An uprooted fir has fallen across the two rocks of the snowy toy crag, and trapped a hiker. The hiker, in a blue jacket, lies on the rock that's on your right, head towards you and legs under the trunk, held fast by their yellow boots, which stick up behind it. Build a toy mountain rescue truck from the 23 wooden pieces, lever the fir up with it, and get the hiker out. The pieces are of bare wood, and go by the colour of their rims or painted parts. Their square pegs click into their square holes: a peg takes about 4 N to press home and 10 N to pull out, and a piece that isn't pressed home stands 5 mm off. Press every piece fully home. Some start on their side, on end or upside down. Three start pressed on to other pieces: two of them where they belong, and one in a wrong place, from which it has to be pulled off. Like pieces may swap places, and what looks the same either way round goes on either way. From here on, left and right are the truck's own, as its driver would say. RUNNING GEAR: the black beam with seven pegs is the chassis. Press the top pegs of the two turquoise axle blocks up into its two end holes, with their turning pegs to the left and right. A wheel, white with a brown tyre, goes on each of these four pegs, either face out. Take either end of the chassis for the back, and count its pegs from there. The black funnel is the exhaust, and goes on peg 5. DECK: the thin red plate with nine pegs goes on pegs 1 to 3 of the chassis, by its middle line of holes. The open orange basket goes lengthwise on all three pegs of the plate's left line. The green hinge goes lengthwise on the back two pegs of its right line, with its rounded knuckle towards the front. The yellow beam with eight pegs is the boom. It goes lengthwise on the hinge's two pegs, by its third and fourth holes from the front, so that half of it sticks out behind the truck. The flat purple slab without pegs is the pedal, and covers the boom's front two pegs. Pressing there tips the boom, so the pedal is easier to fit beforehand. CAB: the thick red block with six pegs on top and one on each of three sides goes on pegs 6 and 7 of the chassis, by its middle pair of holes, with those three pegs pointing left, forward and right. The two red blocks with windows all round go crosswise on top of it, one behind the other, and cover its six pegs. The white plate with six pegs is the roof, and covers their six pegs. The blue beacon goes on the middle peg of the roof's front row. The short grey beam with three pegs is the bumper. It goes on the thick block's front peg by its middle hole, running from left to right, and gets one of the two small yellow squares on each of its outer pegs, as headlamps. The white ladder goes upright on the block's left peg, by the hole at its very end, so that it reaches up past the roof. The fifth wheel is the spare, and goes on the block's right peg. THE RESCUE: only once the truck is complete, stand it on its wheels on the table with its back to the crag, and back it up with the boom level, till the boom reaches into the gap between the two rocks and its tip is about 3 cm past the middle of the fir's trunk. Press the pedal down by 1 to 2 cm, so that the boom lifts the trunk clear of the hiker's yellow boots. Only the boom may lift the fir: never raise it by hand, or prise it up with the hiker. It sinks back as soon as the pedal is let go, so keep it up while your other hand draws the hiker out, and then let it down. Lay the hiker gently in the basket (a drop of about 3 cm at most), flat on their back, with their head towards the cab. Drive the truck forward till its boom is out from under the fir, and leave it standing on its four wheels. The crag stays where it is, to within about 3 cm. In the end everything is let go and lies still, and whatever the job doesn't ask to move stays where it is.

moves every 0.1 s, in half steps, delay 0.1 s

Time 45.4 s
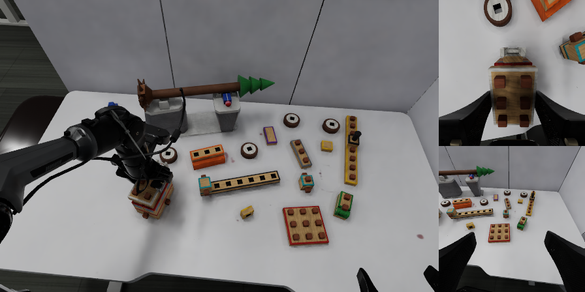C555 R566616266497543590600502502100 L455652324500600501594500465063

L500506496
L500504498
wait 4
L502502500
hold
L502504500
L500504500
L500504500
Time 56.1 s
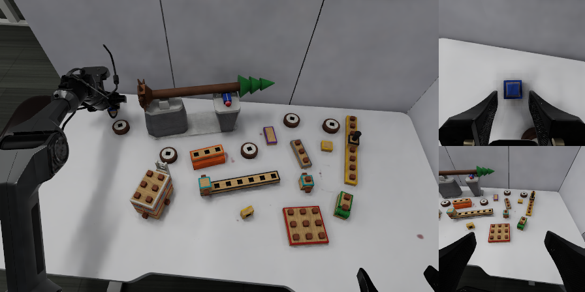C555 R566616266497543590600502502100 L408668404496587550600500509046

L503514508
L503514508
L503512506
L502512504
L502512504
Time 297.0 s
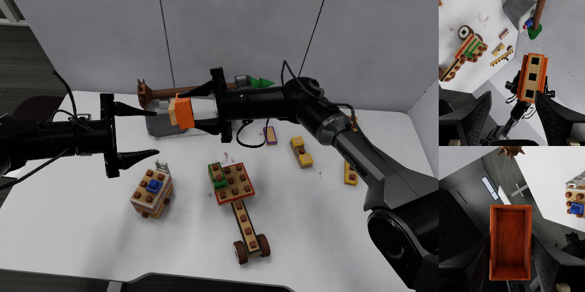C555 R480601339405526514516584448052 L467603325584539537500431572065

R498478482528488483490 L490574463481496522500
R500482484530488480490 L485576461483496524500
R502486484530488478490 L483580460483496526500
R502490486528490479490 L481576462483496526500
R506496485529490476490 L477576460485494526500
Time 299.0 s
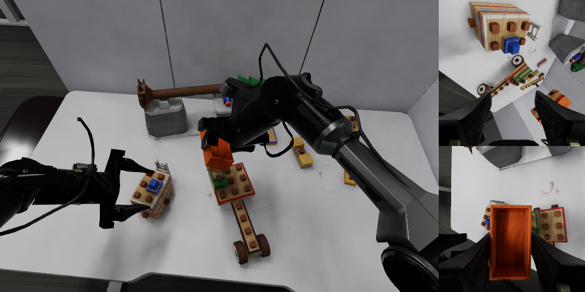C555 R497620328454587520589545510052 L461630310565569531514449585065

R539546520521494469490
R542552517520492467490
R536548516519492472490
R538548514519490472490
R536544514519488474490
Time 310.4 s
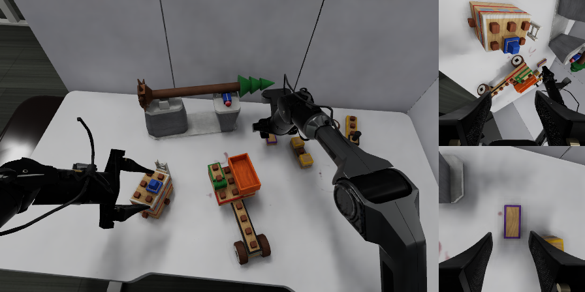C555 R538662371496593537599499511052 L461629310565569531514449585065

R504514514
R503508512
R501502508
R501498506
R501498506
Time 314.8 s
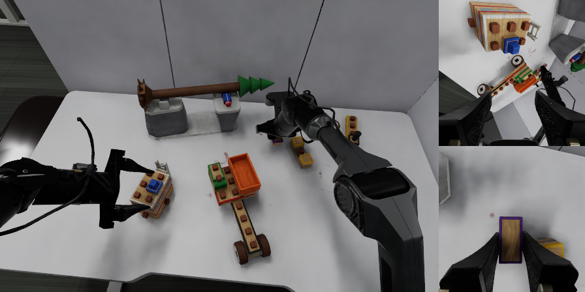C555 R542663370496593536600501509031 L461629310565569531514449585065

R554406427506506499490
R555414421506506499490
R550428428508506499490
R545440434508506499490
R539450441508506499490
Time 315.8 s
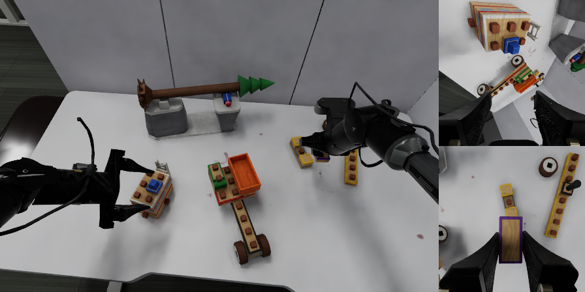C555 R561639339499593538600502498031 L461629310565569531514449585065

R558472447510512497490
R570490465510516497490
R579506483508518497490
R576512495508518497490
R564528515505514495490
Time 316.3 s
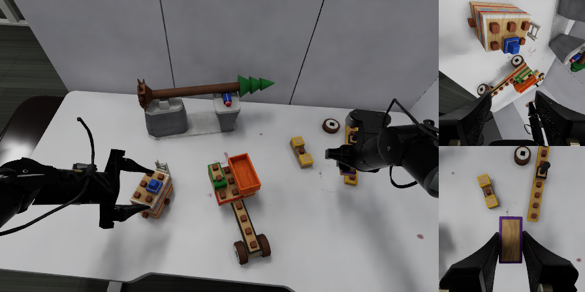C555 R574638329504592540599502486031 L461629310565569531514449585065

R554540534505512495490
R550552544504510496490
R546564545500508498490
R544562545500506498490
R538552546502504498490
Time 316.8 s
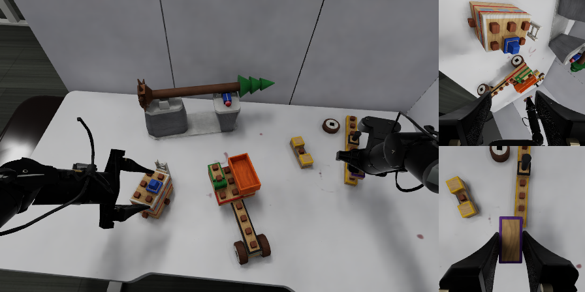C555 R584648334508592538597501477031 L461629310565569531514449585065

R529538539
R522530532504502498490
R519528526
R517524522
R515520520
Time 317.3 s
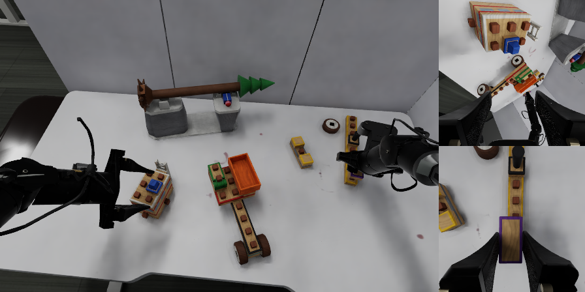C555 R589658338509593537596501473031 L461629310565569531514449585065

R512516519504500498490
R512514519
R512512519
R512512519
R510512517
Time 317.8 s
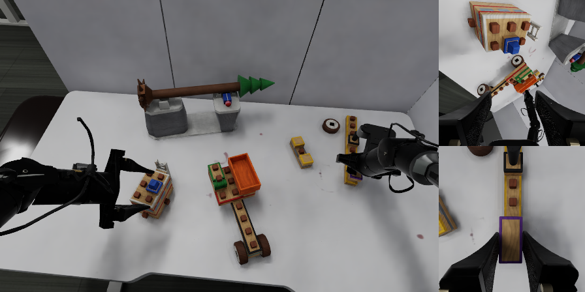C555 R591662339509593536596502472031 L461629310565569531514449585065

R508508515
R506502513
R505498511
R505498511
R505498511
R505498509
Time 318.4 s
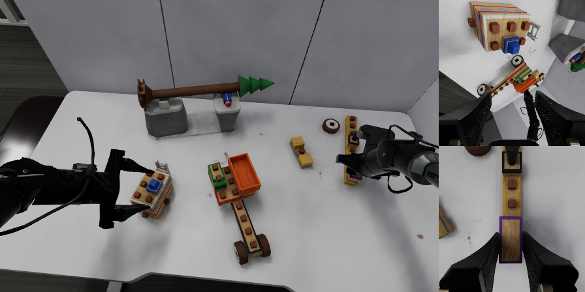C555 R591664340509592537596502472031 L461629310565569531514449585065

R503498508
R502498504
hold
hold
hold
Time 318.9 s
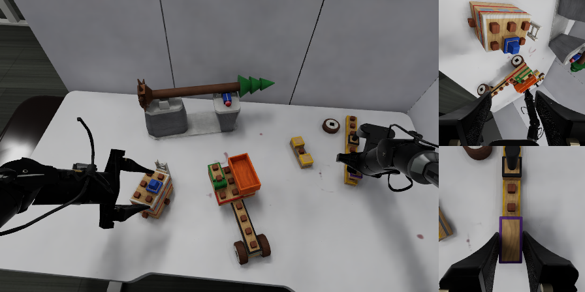C555 R592663341510592538596501473031 L461629310565569531514449585065

R500506500
R498510498
R498510498
R498510496
R497510494
R497510492
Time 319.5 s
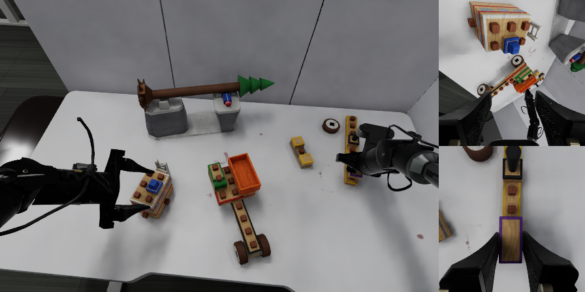C555 R592664342510591539596501474031 L461629310565569531514449585065

R497510492
R497510492
R497510490
R497510490
R497508492
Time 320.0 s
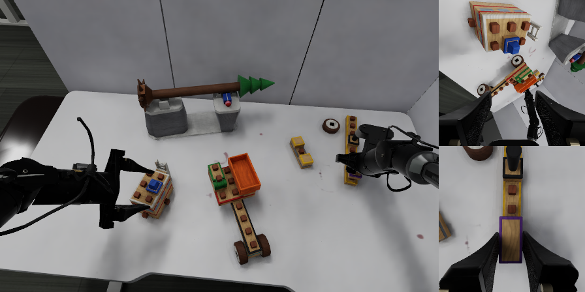C555 R592665342510592539597501474031 L461629310565569531514449585065

R500506496
hold
R500502500498502500490
R500502500
hold
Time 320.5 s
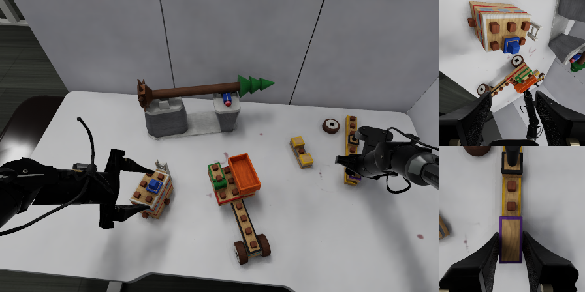C555 R592666341510592538596501473031 L461629310565569531514449585065

R498502500
hold
R500502500
hold
R500502500
R500504500
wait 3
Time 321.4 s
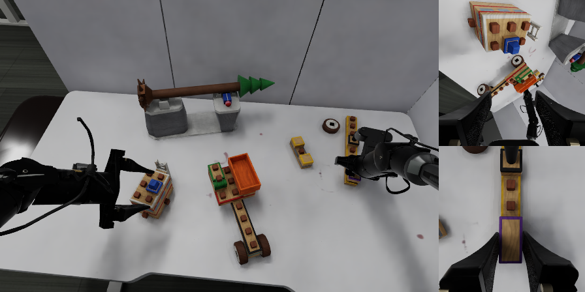C555 R592667341510592537596501473031 L461629310565569531514449585065

hold
R498506500
R498512500
R498528484492502501490
R496544466482502504490
R494564446472502505490
R489582425462502506490
R489582423461502507490
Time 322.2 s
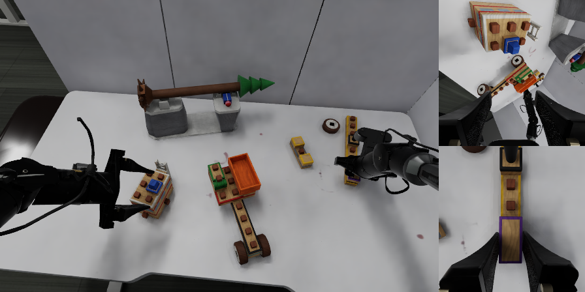C555 R592667341510592537596500472031 L461629310565569531514449585065

R489576427464502506490
R490568429466502506490
R490568431466502506490
R490568431466502506490
R493542459480500502490
R496516486494500501490
R496506496498500500490
R497494506504498500490
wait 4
R500500500502500500514
R500500500502500500506
hold
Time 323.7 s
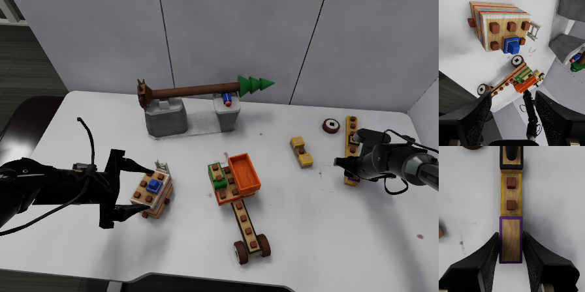C555 R592668341510592537596500472036 L461629310565569531514449585065

hold
hold
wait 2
R497482492
R494466487498500500500
R498446496
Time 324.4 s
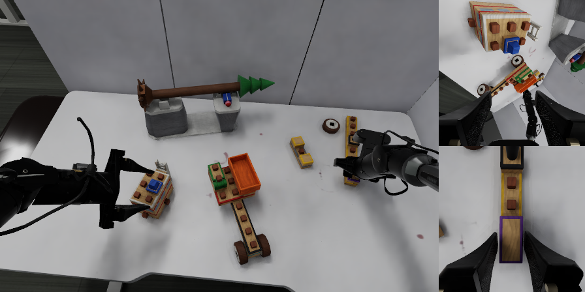C555 R592667340510592537596500472037 L461629310565569531514449585065

R501434508
R509440539502502500500
R515450563
R518464566504502502500
R518482564502500502500
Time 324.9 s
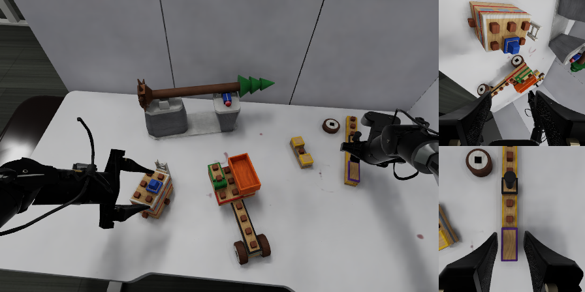C555 R594656347512591539596499472037 L461629310565569531514449585065

R515490561
R517492556
R513494543500500502500
R512508531
R509518523
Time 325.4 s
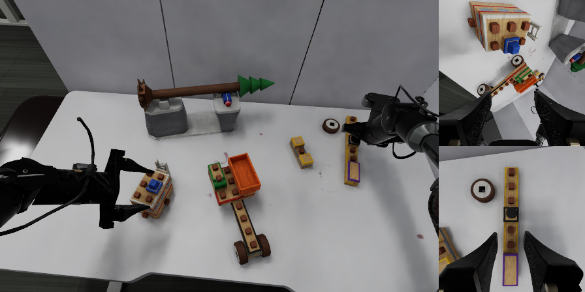C555 R597654360512590541596499473037 L461629310565569531514449585065

R506522519
R506518515
R504514514
R506512513
R506512513
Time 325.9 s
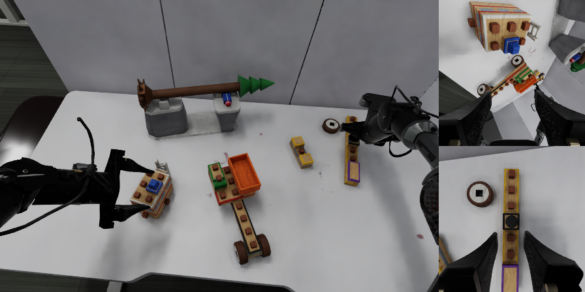C555 R598658362512591540596499473037 L461629310565569531514449585065

R506512515
R503508512
R503504508
R503500506
R503498506
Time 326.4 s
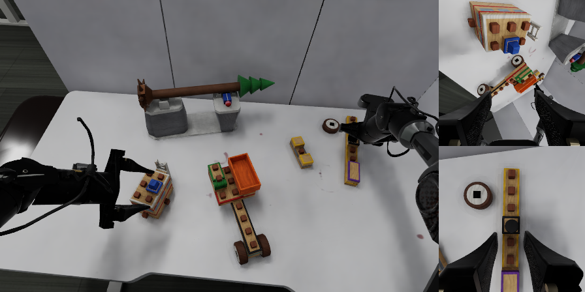C555 R598660363512591539596499473037 L461629310565569531514449585065

R503498506
R503500506
hold
hold
hold
hold
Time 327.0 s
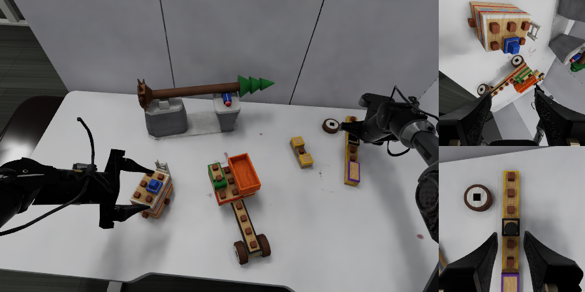C555 R598660364511591540596500473037 L461629310565569531514449585065

hold
R500500498500500500508
R500500500500500500508
R500514504500500500505
R503524508
R503528512
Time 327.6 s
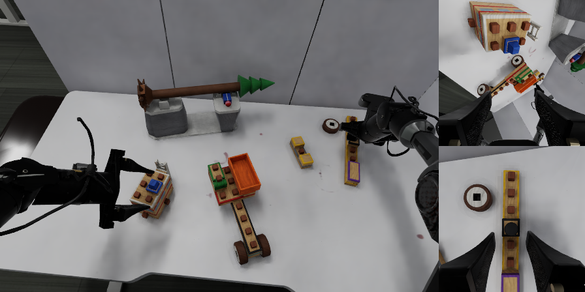C555 R598661364511591540596500473044 L461629310565569531514449585065

R506520513
R504514514
R504510514
R504510514
R503510512
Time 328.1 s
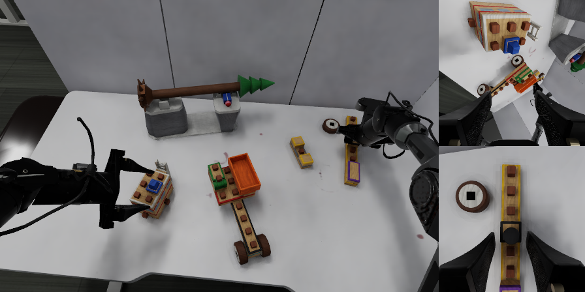C555 R599666366511592539596500473044 L461629310565569531514449585065

R503508512
R503508512
R503504510
R503502508
R503498508
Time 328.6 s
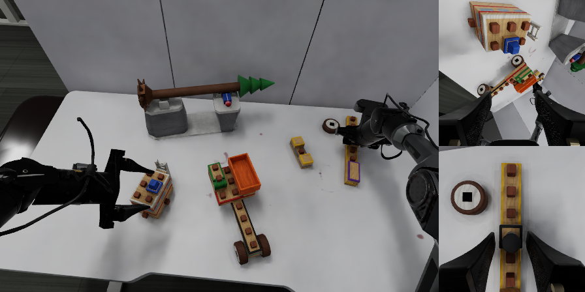C555 R599668367511592539596500472044 L461629310565569531514449585065

R501496506
R501496506
R501496506
R500498504502500500460
R500498502502500500460
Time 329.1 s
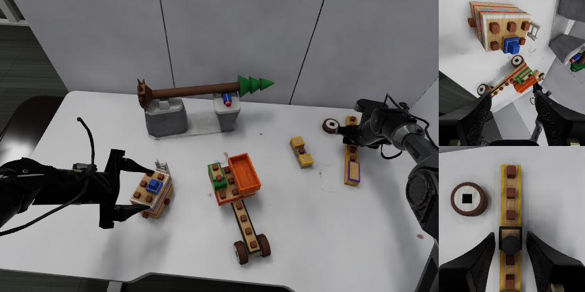C555 R600668367511591539596500473038 L461629310565569531514449585065

R500498502502500500470
R500500502502500500470
R500500502500500500470
hold
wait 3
R496478498 L492504503498496500485
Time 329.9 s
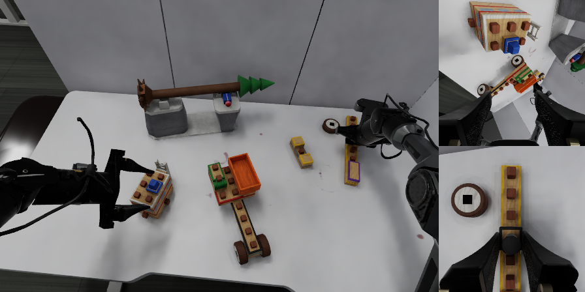C555 R600668367511591540596500473031 L461629310565569531514449585065

R494458499 L484508504496494502485
R483436490500496500490 L480510502496494502493
R472414481500492500490 L478510503496494502500
R472420483502490500490 L482510502496494502500
R455432473500484500490 L482510500494494503500
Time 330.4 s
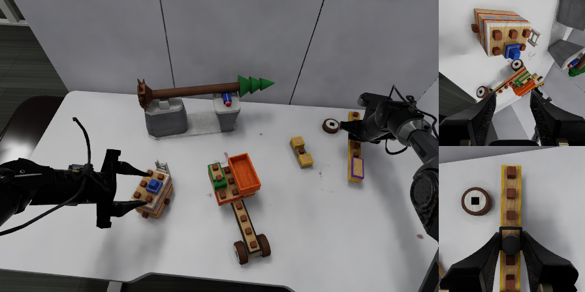C555 R599660367511591540596500474031 L458630310563570533511450586051

R441446461496476500490 L478512501495494505500
R432450454494472501490 L474514499493492505500
R428450450496470500490 L472516499492492503500
R427450448498470500490 L471516497492492503500
R429454448498470500490 L473516497492492503500
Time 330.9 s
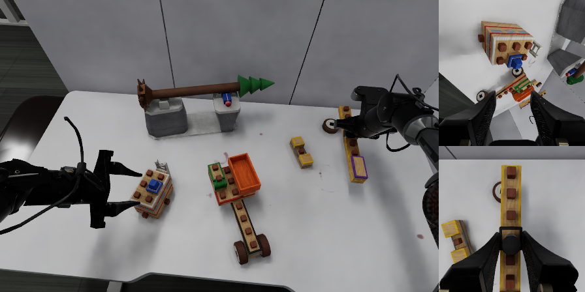C555 R588649360504591541599500490031 L454632311559573534507453588051

R425460446498470500490 L473516497492492503500
R423462447498468500490 L473516495492492503500
R423466447498470500490 L473516495490492503500
R421468449498470500490 L473516495490492503500
R419470449500470500490 L473516493490492503500
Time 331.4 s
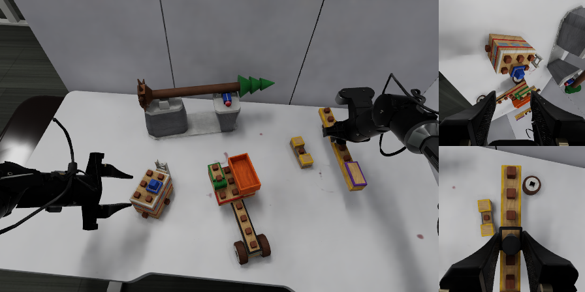C555 R573641350495591541599500512031 L448635311555576535502457590051

R421472449500470500490 L473516493490492503500
R419474447498470500490 L473518489490492503500
R419474447498470500490 L475518489488492503500
R421476445498472500490 L476518487488492503500
R421478443498472500490 L476518485488492503500
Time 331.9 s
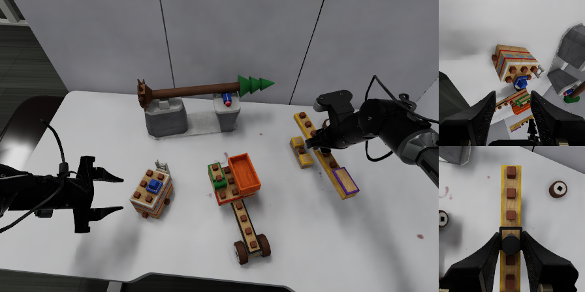C555 R559637343488591540595500530031 L443637310552578534498461592051

R422480441498472500490 L476518483488492503500
R425482442498472500490 L478516482488494503500
R424482440498472500490 L480516480486496504500
R424482438498472500490 L481516478486496504500
R428484438496472500490 L483518476486496504500
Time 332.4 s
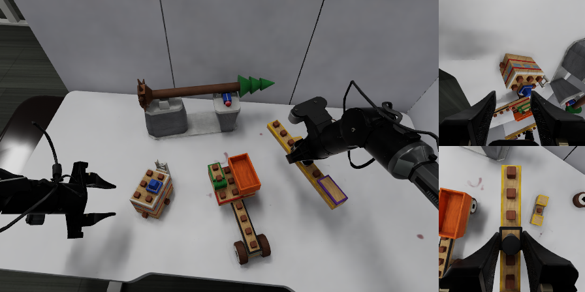C555 R542633333480591537587500549031 L438640307547583531495468595051

R428486436496470500490 L485518476486496504500
R428488434498470500490 L485516474484498504500
R430488434498470500490 L487516473484498504500
R430490434498470500490 L489514475486498504500
R428492436498468500490 L491512477488498503500
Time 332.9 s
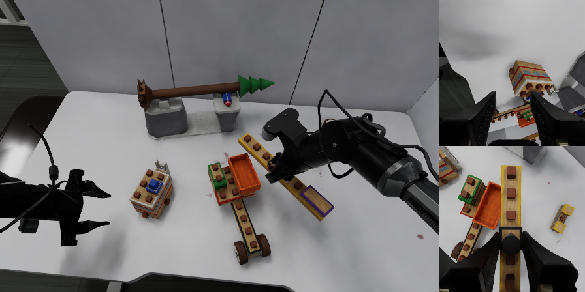C555 R529630323473591532576500565031 L436643303545586525494475597051

R432494438496468500490 L494510481490500501500
R432496438496468500490 L494510481490500501500
R430496438498466498490 L496510480490500503500
R435498445498470498490 L496510480490500503500
R433500447498468500490 L496510480490502503500
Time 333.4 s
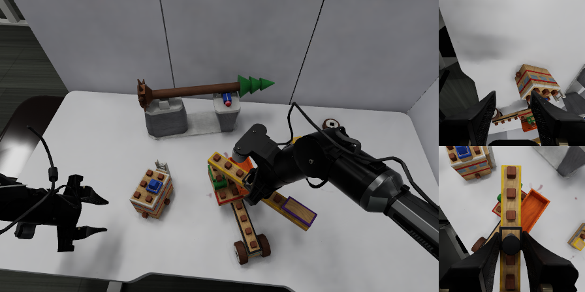C555 R514630313467591525560500580031 L434645300543588521494480598051

R428502450498468500490 L497508478490502503500
R432506456498470500490 L498508480490502501500
R428512456498470498490 L497508478490502501500
R424516457498468498490 L497510478490502503500
R425516461498470500490 L498510480490502503500
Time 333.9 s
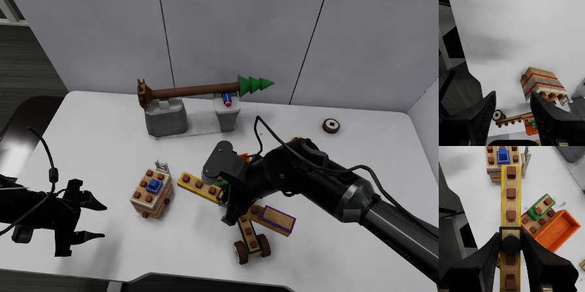C555 R499631304462591517540500592031 L433646297541590515495485599051

R425518459498468500490 L498510480490502503500
R422520457498468500490 L500508480490502503500
R425520459500470500490 L499510478490502503500
R424524457500470500490 L499510478490502503500
R424526455500470502490 L499510478490502503500
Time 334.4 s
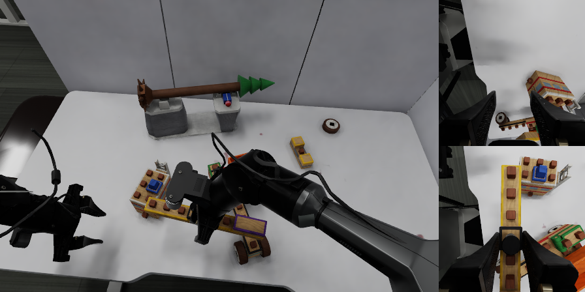C555 R485636298460591508522501598031 L433648295539591512496489599051

R426528456500472502490 L502510480490502503500
R429536462500474502490 L507518477488502503500
R432544466500476502490 L513526474487502506500
R436548469500478502490 L513530474487502508500
R451560476500484500490 L518530482491500505500
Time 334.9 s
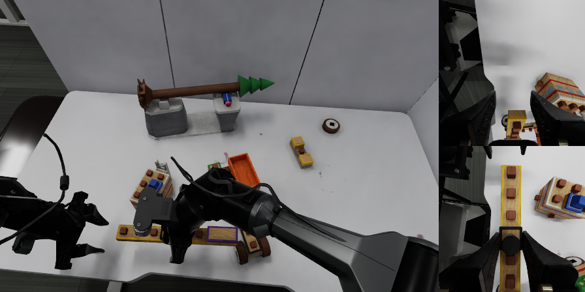C555 R471644291459591501503501600031 L435650290537593505498496600051

R464570482500488500490 L525530489492498503500
R472572487500492502490 L527530493
R485572490 L530530494
R495568491 L528528497
R499558490 L524524497
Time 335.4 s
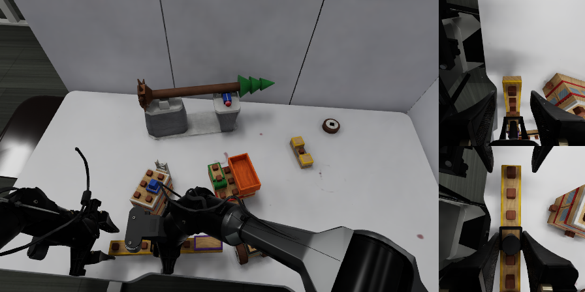C555 R464658289458591499497500600031 L439655288534594503499498600051

R499546492 L520522498
R501534492 L514518496
R501520490 L514518496
R503510490 L512520497
R503506490 L512522497
